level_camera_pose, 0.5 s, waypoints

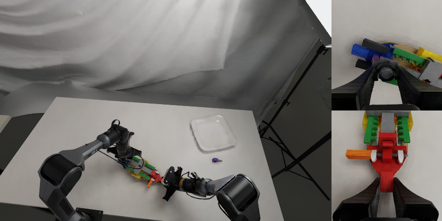R 12 889 282, -66 68 33, 45 0 89, 18. L -173 840 374, 2 100 -5, 99 -3 -12, 35. Camera 919, 2 77 64, 100 -3 0
R503722320434568533545500589018 L457710344502600495599497488035

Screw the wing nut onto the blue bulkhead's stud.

R503722321435568533546500589003 L457710344502600495596497471024
